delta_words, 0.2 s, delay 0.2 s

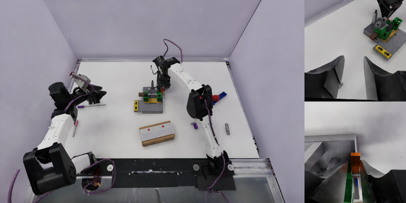R 68 796 567, -3 96 29, 100 5 -7, 21. L -252 645 450, 70 15 70, 71 1 -71, 38. Camera 853, 1 86 51, 100 -1 0

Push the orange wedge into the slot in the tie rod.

R right 3 up 25 near 11 tipright 1 close 1 L right 0 open 1
